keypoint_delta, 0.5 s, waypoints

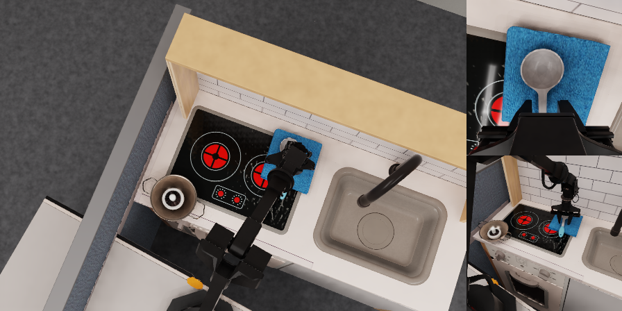R 116 1242 236, 0 100 1, 99 0 -15, 24. Camera 1270, 0 98 21, 100 0 0

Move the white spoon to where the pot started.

R499501500523501495475501503
